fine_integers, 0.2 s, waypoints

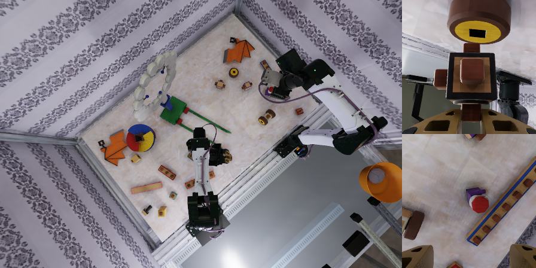R 269 -348 180, 17 -12 -98, 50 -85 19, 55. L 166 19 91, -63 -50 -60, 68 -73 -11, 13. Camera 259 98 950, 9 -6 -99, -65 -76 -1
26945,-34815,17975,28657,7933,1931,5468,16563,1909,9113,24085,10224,-12620,1314

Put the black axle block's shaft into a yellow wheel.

26938,-34814,17993,28650,7946,1923,5530,16460,1818,8826,23960,10355,-12867,0
